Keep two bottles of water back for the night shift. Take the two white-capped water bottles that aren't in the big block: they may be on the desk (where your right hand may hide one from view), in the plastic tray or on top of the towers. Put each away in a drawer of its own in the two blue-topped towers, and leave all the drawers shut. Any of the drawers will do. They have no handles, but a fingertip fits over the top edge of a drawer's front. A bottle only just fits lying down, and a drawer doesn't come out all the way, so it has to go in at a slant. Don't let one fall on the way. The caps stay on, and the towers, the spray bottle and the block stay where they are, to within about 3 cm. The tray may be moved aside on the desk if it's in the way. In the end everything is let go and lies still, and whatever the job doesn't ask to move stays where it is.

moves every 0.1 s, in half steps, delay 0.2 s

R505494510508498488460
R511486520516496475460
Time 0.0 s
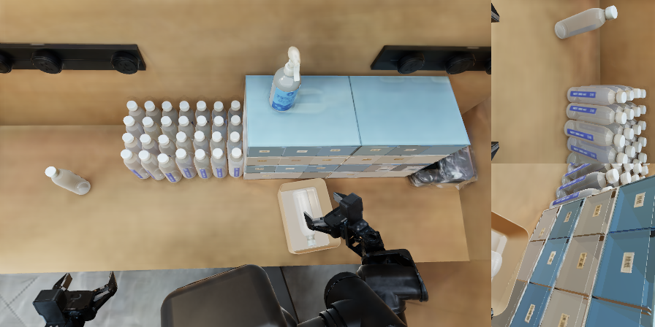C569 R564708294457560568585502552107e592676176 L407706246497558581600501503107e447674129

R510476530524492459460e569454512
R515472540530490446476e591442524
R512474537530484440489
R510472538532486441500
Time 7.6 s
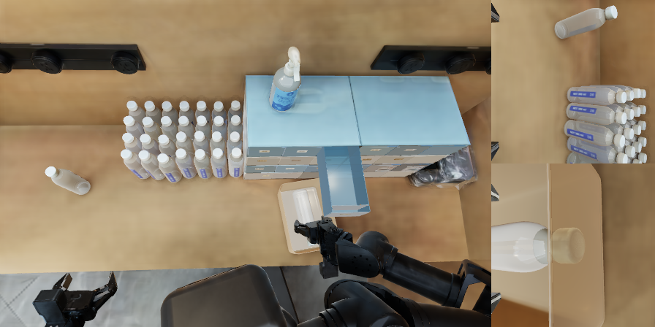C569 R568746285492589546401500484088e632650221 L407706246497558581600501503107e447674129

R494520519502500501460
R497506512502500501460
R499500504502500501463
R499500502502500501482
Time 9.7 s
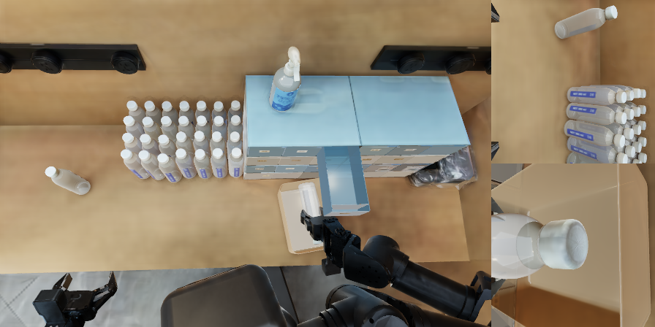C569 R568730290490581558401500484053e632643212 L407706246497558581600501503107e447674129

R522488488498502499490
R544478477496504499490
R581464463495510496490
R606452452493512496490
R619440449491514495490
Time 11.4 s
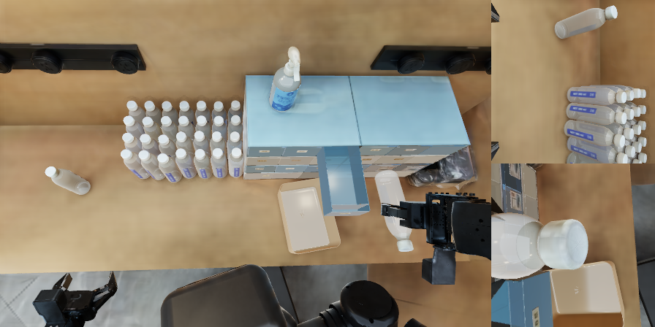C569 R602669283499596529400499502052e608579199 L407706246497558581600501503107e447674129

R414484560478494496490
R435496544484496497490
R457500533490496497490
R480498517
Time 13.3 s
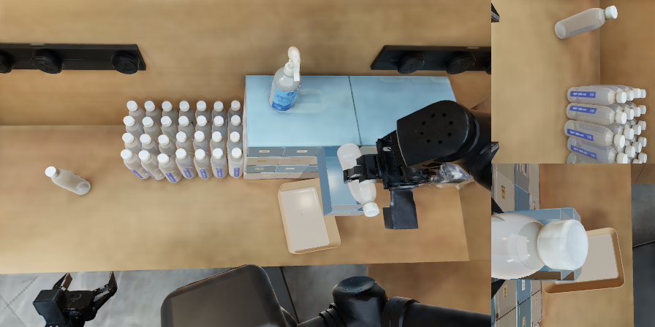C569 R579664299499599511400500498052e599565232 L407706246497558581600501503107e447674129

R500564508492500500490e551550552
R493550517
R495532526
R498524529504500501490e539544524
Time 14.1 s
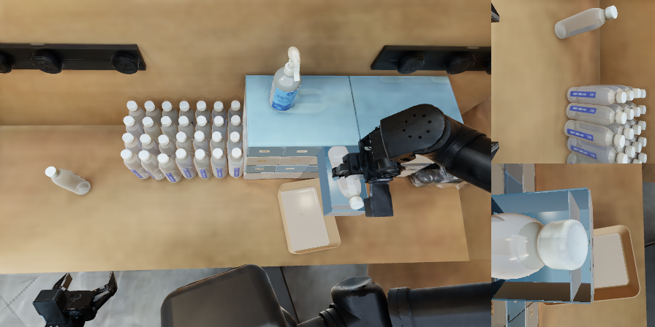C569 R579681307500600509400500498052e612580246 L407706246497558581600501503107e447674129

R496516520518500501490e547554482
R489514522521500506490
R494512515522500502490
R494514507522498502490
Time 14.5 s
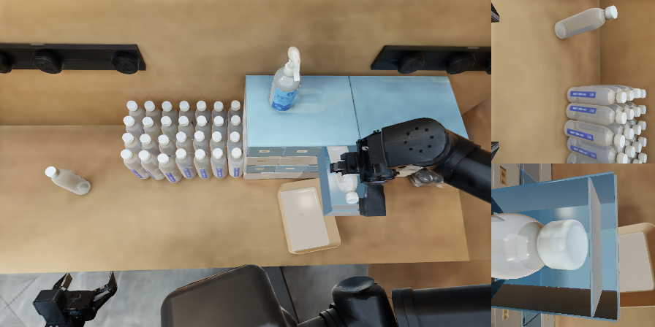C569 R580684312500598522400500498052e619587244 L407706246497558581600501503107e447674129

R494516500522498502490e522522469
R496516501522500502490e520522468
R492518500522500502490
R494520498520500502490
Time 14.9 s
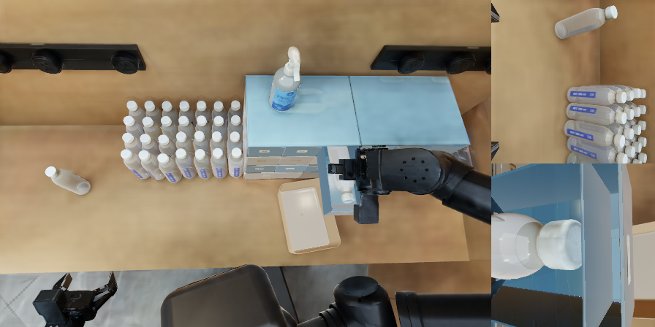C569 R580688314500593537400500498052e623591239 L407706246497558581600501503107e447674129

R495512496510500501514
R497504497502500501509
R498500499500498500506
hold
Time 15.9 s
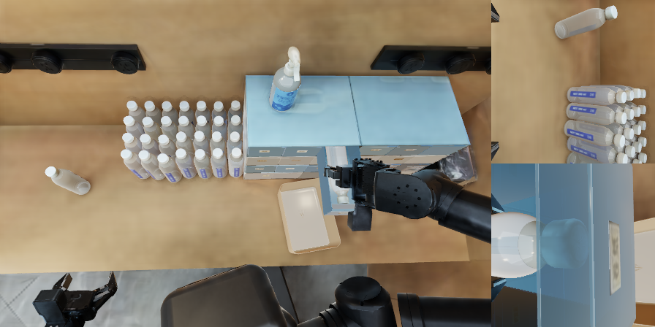C569 R579690314499588547400500498061e624592234 L407706246497558581600501503107e447674129

R500394465502510513494
R503418434502522530500
R502450409499536546500
R504476401496540551500
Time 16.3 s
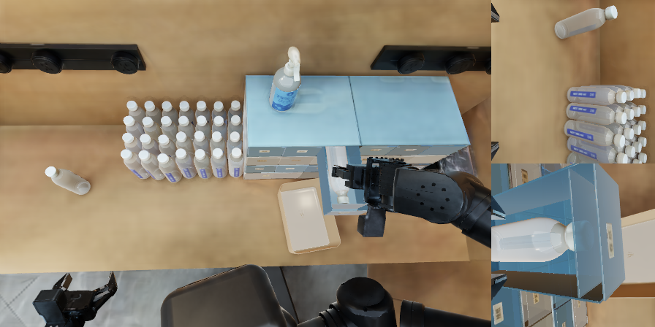C569 R578675307493589546401490504056e619585220 L407706246497558581600501503107e447674129

R506486408498540551500
R504500416497540553500e455546368
R501510423497542553500e454554385
R496522434496540555500
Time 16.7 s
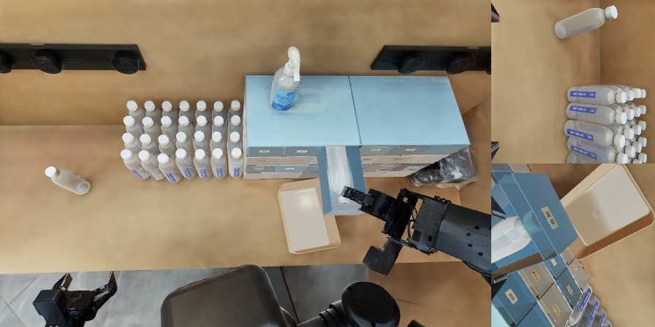C569 R578670287473584547415456530055e611586191 L407706246497558581600501503107e447674129

R496532443496540557500
R497546453494540557500
R499556462494540557500
R497558474496534551500e510554480
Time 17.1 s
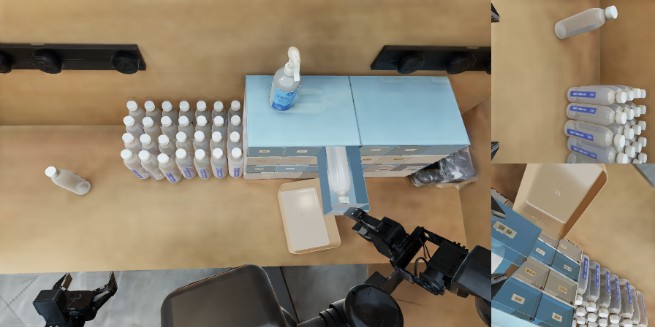C569 R577675275456571555450430551055e603596174 L407706246497558581600501503107e447674129

R496560484495532546500
R496546493496524534500
R497534495497516524500
R498518499500506513500e516508511
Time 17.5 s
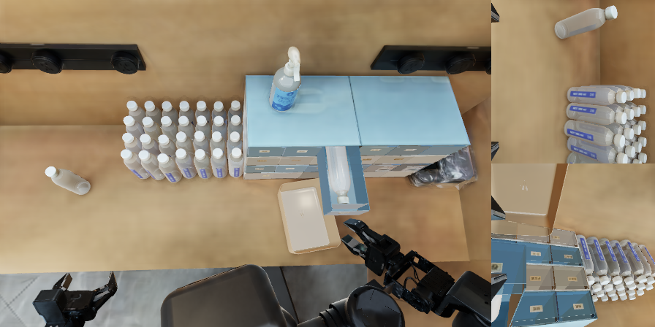C569 R577686270448556564490421561055e604605170 L407706246497558581600501503107e447674129

R499508502e511496512
R501504498
hold
hold
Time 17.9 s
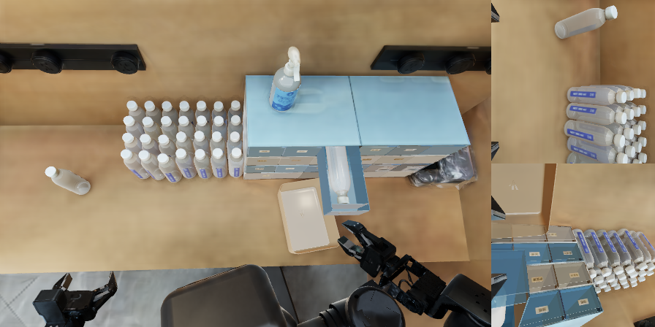C569 R576689270447552567499421561055e607607171 L407706246497558581600501503107e447674129

hold
R501502519
R500502537
R498500558506508495500
R498498570511516491500
R493496590518522489500
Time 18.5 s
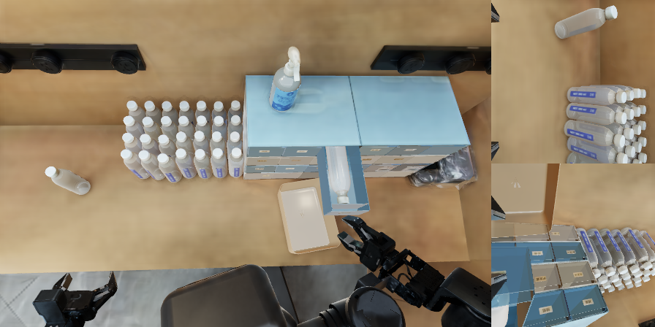C569 R578690275449553568499421561055e610610173 L407706246497558581600501503107e447674129

R493498604523528486500
R487494609524530488500
R483492610524528488500
R482492605524524488500
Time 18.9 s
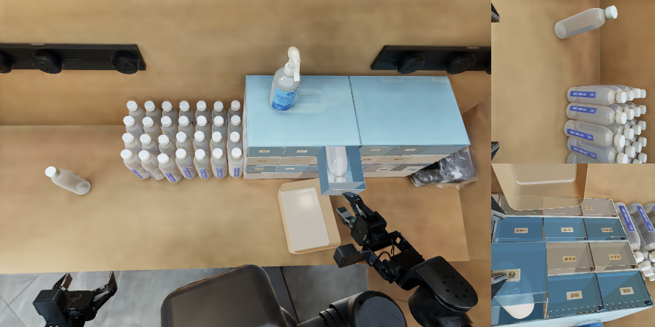C569 R581692294471549582500414551055e616623177 L407706246497558581600501503107e447674129

R478492598521522492500e546626622
R478494577516516494500e527602608
R478494562513508498500
R487498546507504498500
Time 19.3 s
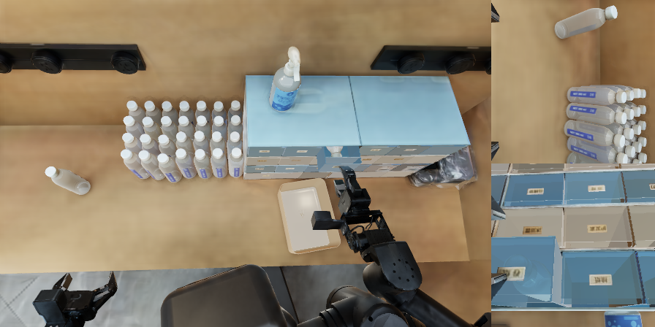C569 R581691314494538592499408538055e626645195 L407706246497558581600501503107e447674129

R491496539
R494494534
R497494530
R499496518e496518513
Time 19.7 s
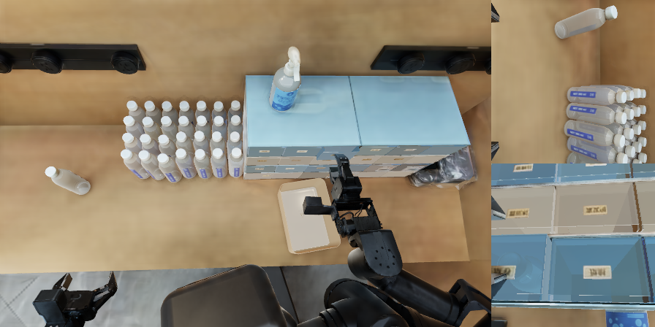C569 R579691322498535594499406535055e628654208 L407706246497558581600501503107e447674129

R498496508e495514503
R499496489
R500494477
R499494468
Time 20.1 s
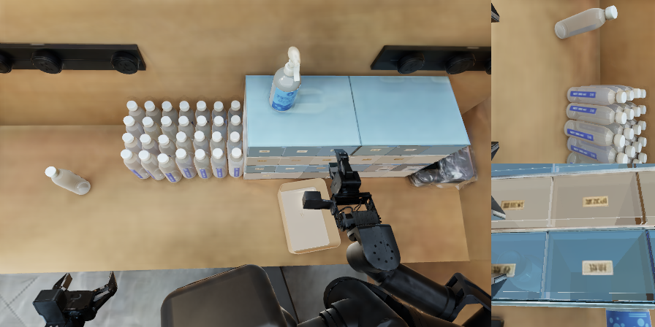C569 R579691325498534594499406534055e628656210 L407706246497558581600501503107e447674129

R499494466
R500498479
R500500492e495504488
hold
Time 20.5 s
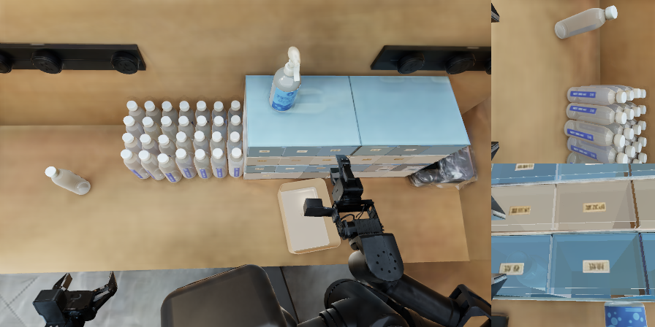C569 R579690320498534594499406534055e628654205 L407706246497558581600501503107e447674129

hold
hold
hold
R518498501504500501500 L488510519502492501481
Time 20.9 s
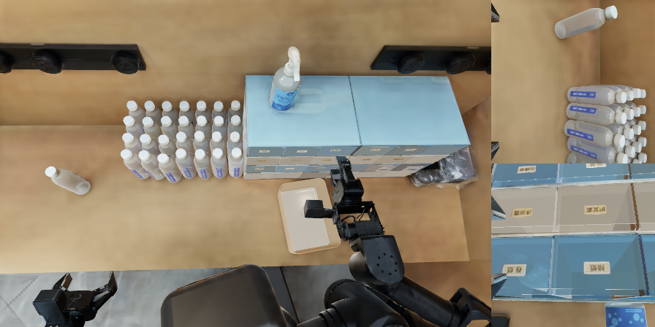C569 R579690319498534594499406534055e627654203 L407706246497558581600501503107e447674130

R540496499508502500500 L476520539502484501481
R582494503513504500500 L462536574504474499486e459564563
R604494507515502500500 L448546599508466502500e456580587
R617492513516506496500 L447552612508464502500
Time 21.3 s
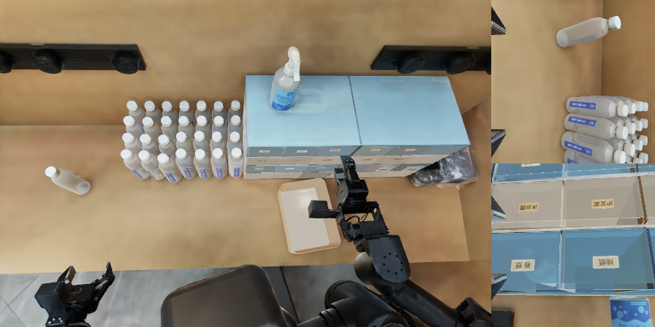C569 R583688320496529596500404529055e625653198 L403710252488558581599502514090e445680135

R606492516514506496500 L448550616508462500500
R577494516509502498500 L448548620511462499500
R555496512507502498500 L448550620511462499500e491552624
R529498506 L448552620511462499500e485538623
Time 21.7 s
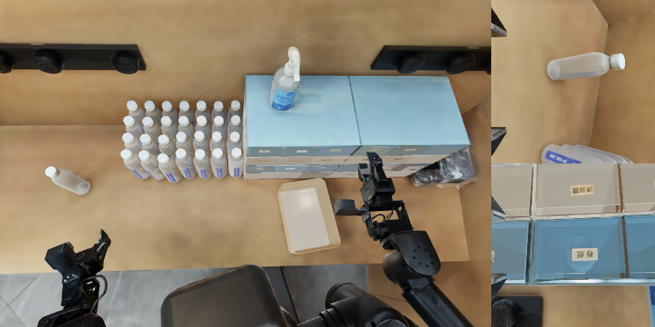C569 R602687323497519598500402519055e623650189 L389721272462554575591504542088e441696157

R510500501 L443554617508462500500
L450550606506466500500
L458544600506470500500e489504616
L468530574506476500500e477496581
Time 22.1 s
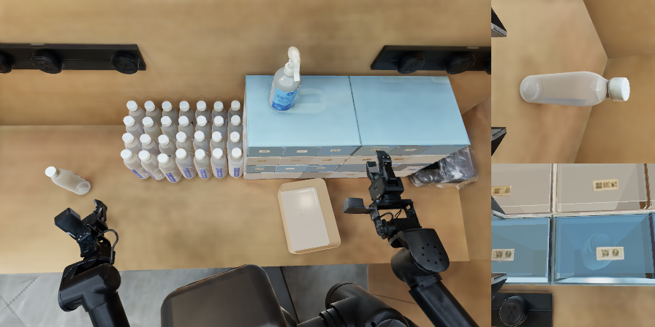C569 R608687324498517599499401517055e623649189 L376732294441549564574502567088e440704182

L478520554502486501500
L488508528500494500500
L499500512
hold
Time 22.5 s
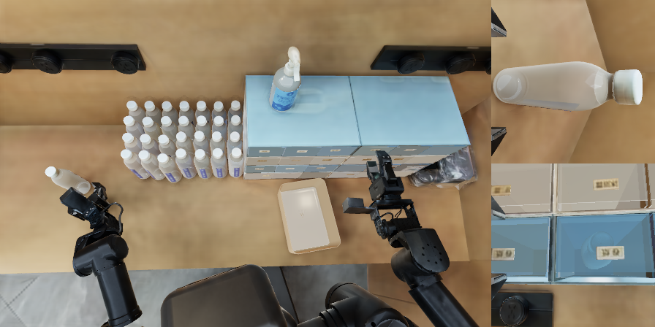C569 R608686324498517599499401517055e623649189 L370738307432548555563500578088e438704198

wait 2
R499500510 L490510512
R498502520 L477518522
R498502520 L464520529
R500502515 L457520533e444482529
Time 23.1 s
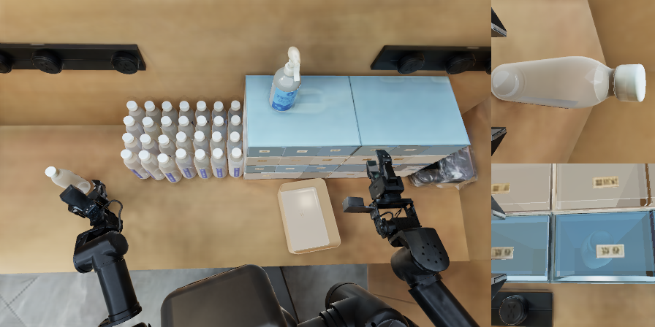C569 R607686325498516599500401516055e623650190 L369740309432548555563499578088e437703201

R501502511 L459518532e440480526
R501504511 L461516526
R501506511 L480510519499500502460
R501510511 L490502507499500502460
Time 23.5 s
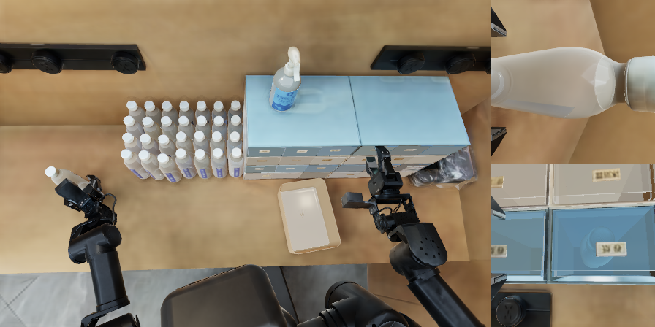C569 R607686328498516599500401516055e624651193 L361745315432548555562499578088e429700206

R502510499492500500500 L495498503502500501463e476494495
R502508486487500500500 L496498501500500500482e474492490
R500508463479496500500 L498500499497502503488
R502508444473494500500 L498498499499502502488
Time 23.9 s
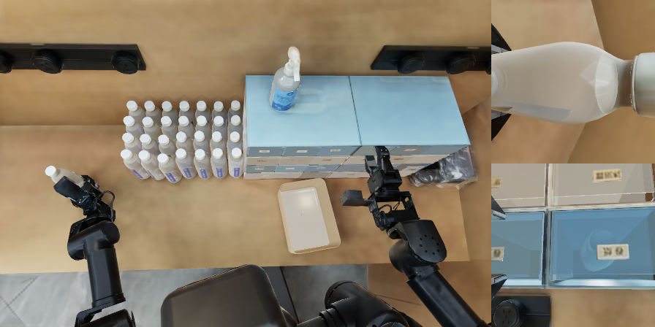C569 R607687329498519598500402519055e624650193 L359746317432548555562498578053e426699209

R502508428468492501500 L498484499499500502488
R503510420468490503500 L498468499
R506510408470490502500 L496456501e473492486
R506510400472492502500 L491452502e469492485
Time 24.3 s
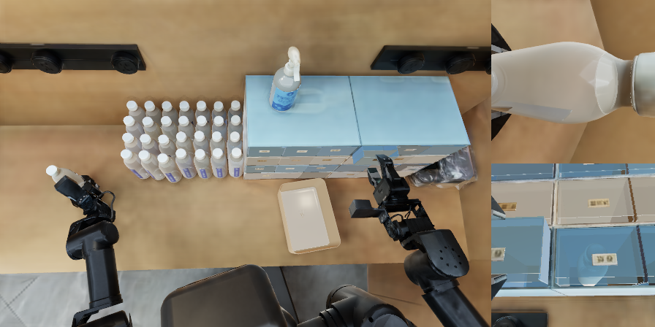C569 R607687318492536593500407536056e621642185 L360745317432549555563500578053e424698208

R507510396474494503500 L493470502
R508510392475494501500 L501486504
R508512394477494502500 L499494502
R507512396479496502500 L499492502
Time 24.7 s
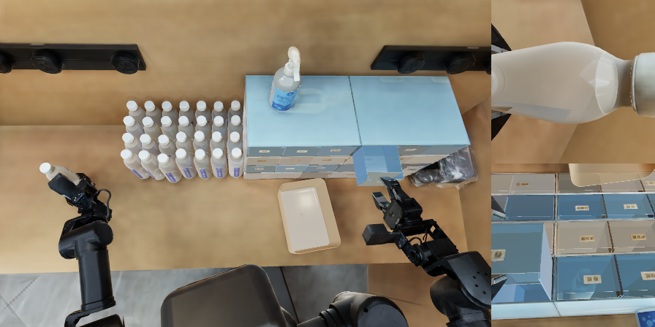C569 R607687299484550585500414551056e613628172 L359739317431548555562500578053e421698206

R508512415485498500500 L499492502
R509512432488500499500e467436491 L498492501
R509500461492502500500e484438504 L498494501e485494496
R509492478492502498500 L498496501e485494496
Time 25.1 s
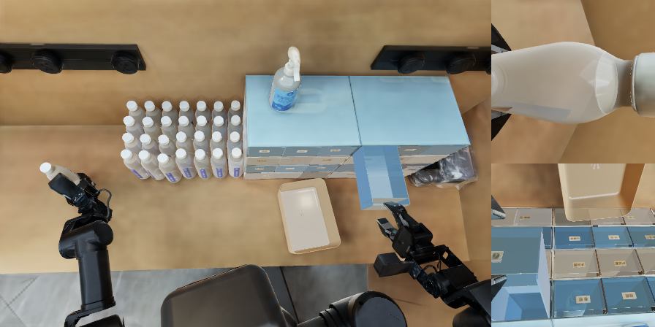C569 R607687282480558579499419559057e603617165 L359739317431548555562500578053e421698206

R505474491
R501464498e489452509
R502478499e497460512
R500498494
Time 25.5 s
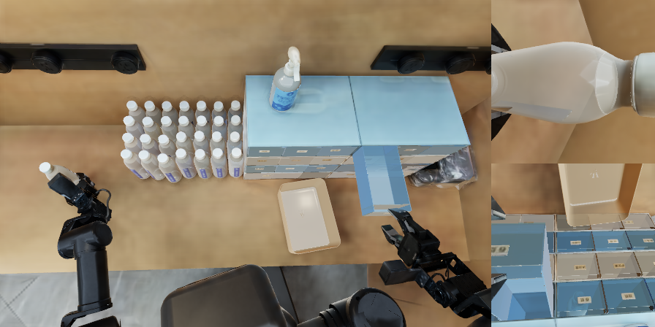C569 R608683278481560578500420561055e600608165 L359738317431547555562500578053e420697206

hold
hold
hold
hold
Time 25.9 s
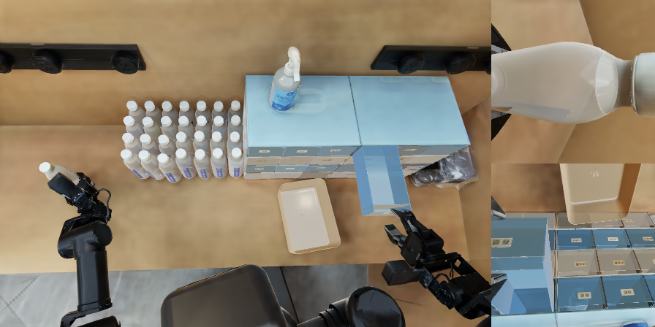C569 R608681278481560578499421561055e600604166 L359738317431547555562500578053e419697206

hold
R477498502501490502533 L523492494503508503490
R455492504501480502533 L545486488506514508490
R421484508503462503522 L581478478508522515490
R389478509505448506506e541490537 L609472469510530522490
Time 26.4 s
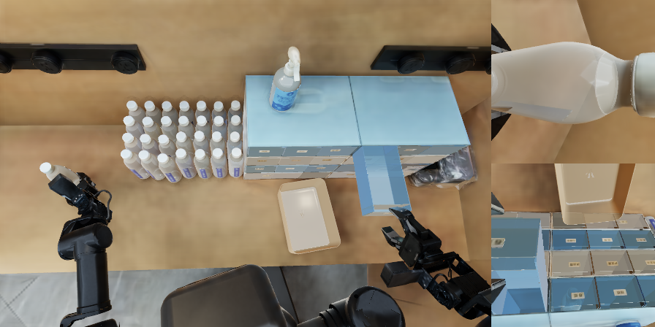C569 R605681278477560577497421561074e601604167 L361736317432545558565500576053e419697202

R374476511507442506500e554494549 L625470465512536522490
R366476509505438506500 L630474463512536522490
R364474510505436506500 L631470465512536524490
R364474510507436506500 L634472470512536522490
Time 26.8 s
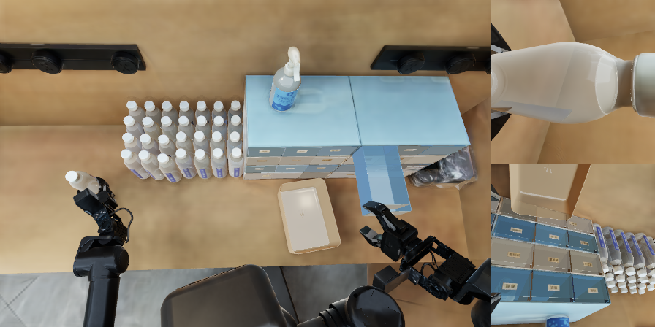C569 R581676279448556565479418553088e609603174 L382728312440528575579505561053e420699186

R381476509507446506500 L631470472512536522490e510492443
R396478507505452506500 L631470473512536522490e512492451
R424482505503464503500e545536574 L630468475512536522490
R446488505503474503500e532532555 L631466478512536522490
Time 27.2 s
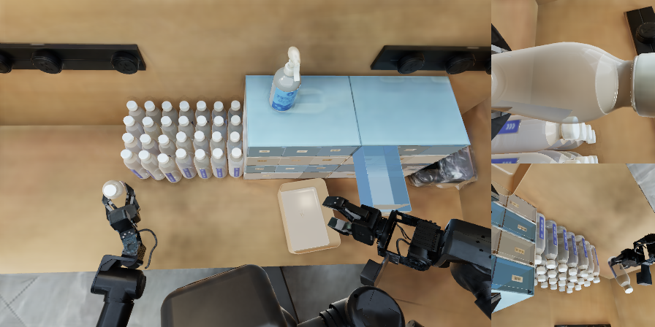C569 R556672280424552540463416538088e622607190 L409720307459510591591516539053e420697173

R473490507503488503500 L630464482512536522490
R493496504 L632464484512536522490
L631464486514534523490e507502498
L631460488515536521490e511506505
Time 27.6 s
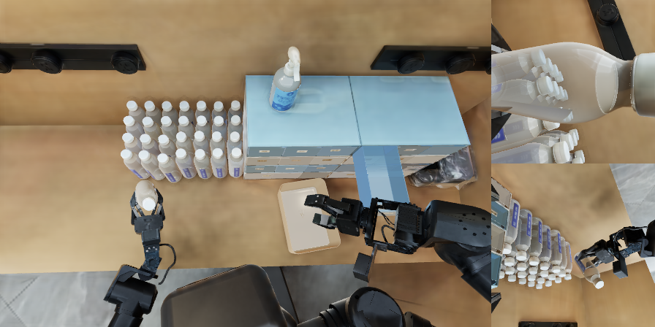C569 R547670281418550528459414531088e628612200 L436712303483495599594530517053e419695169

L629460492513534518490
L629456494515534521490
L630456496515534521490
L630456498515534521490
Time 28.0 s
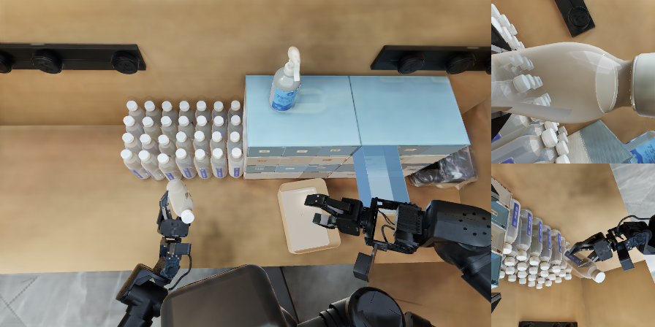C569 R547670281418550528459414531088e628612200 L463705300511485598589546497053e420696171

L630454498515534521490
L629452500517534522490
L629452502517534520490e530520555
L628454504515534521490e537520561
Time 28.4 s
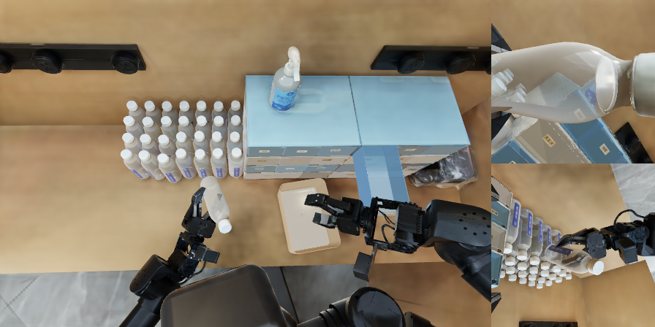C569 R547670281418550528459414531088e628612201 L490697299539480590576562481053e421698180

L628454504515534521490
L627452506517534520490
L615456506516530517490
L603460505512526516490
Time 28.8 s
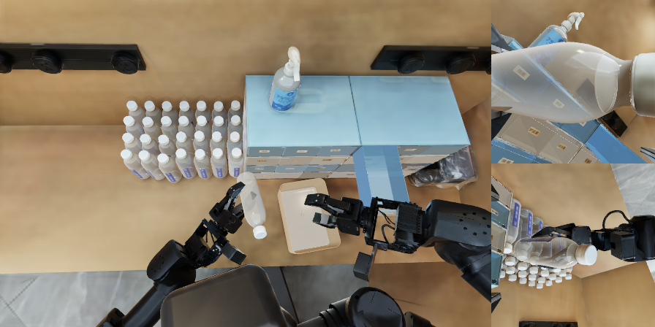C569 R547670281418550528459414531088e628612201 L517689299564480574557576470052e426701192

L576468503509520511490
L555472504508514507490
L526486503503506503490
L510490501
